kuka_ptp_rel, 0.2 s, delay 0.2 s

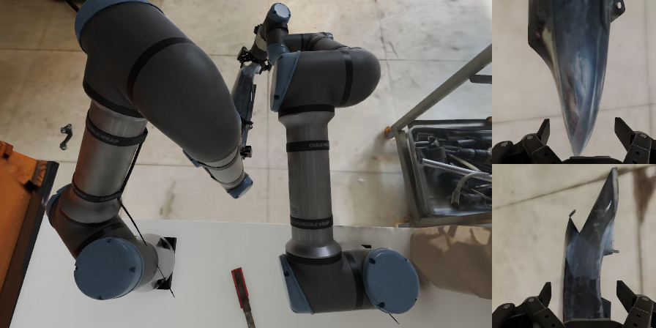R joints 96 -20 56 -130 -72 12, 807 15 104, 3 31 -95, -11 -94 -31, 88. L joints 45 -45 131 -176 -90 -39, 396 72 85, 1 0 -100, -11 -99 0, 87. Camera 56 4 1019, 31 2 -95, 4 -100 0

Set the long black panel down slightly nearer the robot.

R: GRIP(87.5)
L: PTP_REL {A1 0.04, A2 0.20, A3 -0.06, A4 -0.14, A5 0.02, A6 0.04}
L: GRIP(87.3)
